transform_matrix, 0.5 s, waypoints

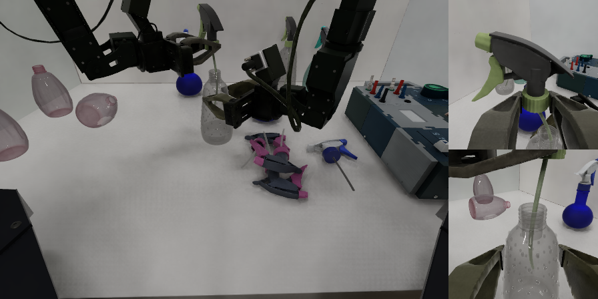R 337 11 112, 64 76 -11, 77 -64 2, 55. L 355 20 203, 56 -83 -3, -83 -56 1, 25. Camera -116 -8 310, 80 1 -60, 1 -100 -1
right matrix: 0.058 0.770 0.635 0.337 0.096 -0.637 0.765 0.011 0.994 0.017 -0.111 0.112; gripper: 0.055
left matrix: 0.022 -0.828 0.560 0.355 -0.024 -0.561 -0.828 0.020 0.999 0.005 -0.032 0.203; gripper: 0.025

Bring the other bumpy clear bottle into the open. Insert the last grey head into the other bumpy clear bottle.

right matrix: 0.058 0.770 0.635 0.337 0.096 -0.638 0.764 0.011 0.994 0.016 -0.111 0.113; gripper: 0.014
left matrix: 0.016 -0.831 0.557 0.350 -0.024 -0.557 -0.830 0.018 1.000 0.000 -0.029 0.193; gripper: 0.000
